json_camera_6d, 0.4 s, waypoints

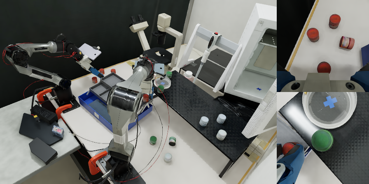R 41 17 1056, 2 40 92, 99 9 -6, 30. L -284 -126 1299, 35 33 88, 77 43 -47, 61. Camera 849, 7 -74 -67
{"right": {"position": [0.041, 0.017, 1.056], "rotation": [0.108, -0.911, 0.397, 0.994, 0.091, -0.061], "gripper": 0.030}, "left": {"position": [-0.284, -0.126, 1.299], "rotation": [0.534, -0.839, 0.102, 0.771, 0.434, -0.467], "gripper": 0.061}}

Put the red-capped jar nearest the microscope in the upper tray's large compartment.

{"right": {"position": [0.042, 0.024, 1.064], "rotation": [0.110, -0.899, 0.423, 0.994, 0.095, -0.055], "gripper": 0.000}, "left": {"position": [-0.284, -0.126, 1.299], "rotation": [0.535, -0.839, 0.101, 0.770, 0.436, -0.466], "gripper": 0.061}}
